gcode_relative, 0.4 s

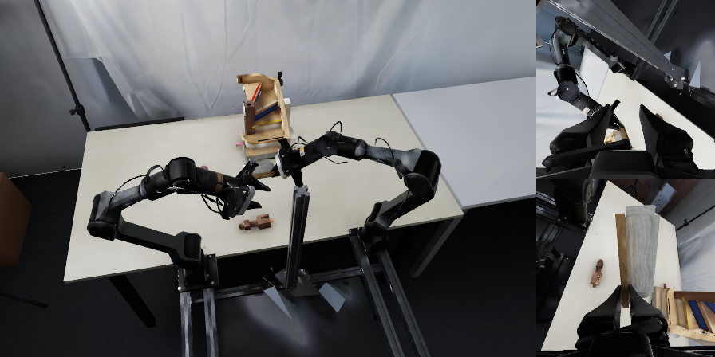R 175 3 241, 25 63 -74, 88 17 44, 10. L 0 79 368, 5 -79 -62, -40 55 -73, 43. Camera -560 166 1146, 62 -12 -78, -18 -98 0

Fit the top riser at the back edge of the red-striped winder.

T1 G91 G1 X-0.3 Y0.0 Z-0.4 A0.0 B0.0 C0.0 S0.0
T2 G91 G1 X33.7 Y4.5 Z-33.4 A3.5 B-10.6 C3.5 S43.4
